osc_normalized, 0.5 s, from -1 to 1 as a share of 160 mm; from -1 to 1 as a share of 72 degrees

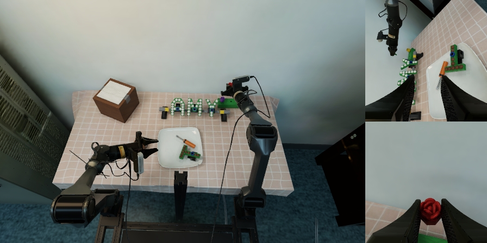R 611 -274 166, 91 14 -38, 20 -97 12, 26. L 205 109 208, 38 -87 -32, -64 0 -77, 34. Camera -190 -1 1019, 54 -1 -84, 1 -100 2

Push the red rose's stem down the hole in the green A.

[-0.102, 0.658, 0.521, -0.201, -0.260, 0.287, 0.52, 0.000, 0.000, 0.000, 0.000, 0.000, 0.000, 0.30]
